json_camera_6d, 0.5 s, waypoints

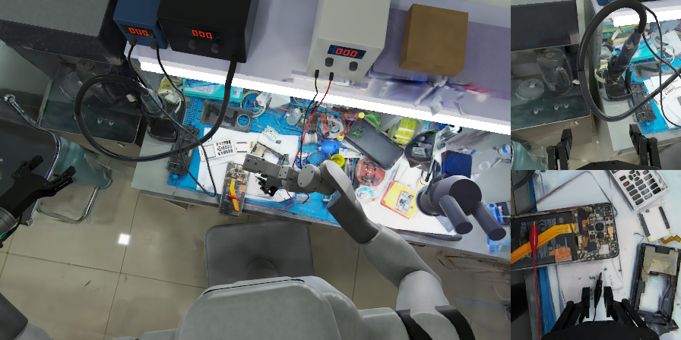R 22 29 989, -48 1 88, 29 -94 17, 17. L -435 -9 718, 27 -65 71, 95 29 -9, 72. Camera 1007, 0 -18 -98
{"right": {"position": [0.022, 0.029, 0.989], "rotation": [-0.828, -0.335, -0.450, 0.289, -0.942, 0.170], "gripper": 0.017}, "left": {"position": [-0.435, -0.009, 0.718], "rotation": [0.146, -0.700, -0.699, 0.951, 0.293, -0.094], "gripper": 0.072}}

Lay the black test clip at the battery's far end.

{"right": {"position": [0.024, 0.030, 0.995], "rotation": [-0.830, -0.327, -0.451, 0.281, -0.945, 0.167], "gripper": 0.018}, "left": {"position": [-0.435, -0.009, 0.718], "rotation": [0.146, -0.700, -0.699, 0.951, 0.293, -0.094], "gripper": 0.072}}
